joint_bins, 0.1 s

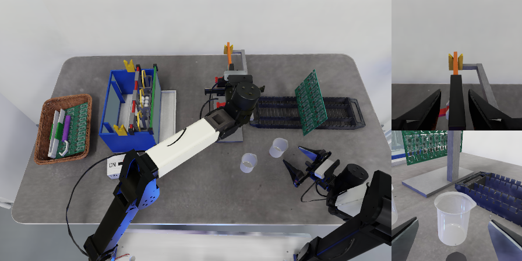R joints -29 105 21 58 -67 -26, 334 -303 76, 74 65 -18, 66 -75 1, 74. L joints -49 132 121 -4 -51 -11, 513 -76 279, 98 4 -20, 4 -100 1, 27. Camera -7 5 870, 47 4 -88, 4 -100 -2

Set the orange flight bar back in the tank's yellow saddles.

128 128 128 128 128 128 207 128 129 128 129 127 128 0
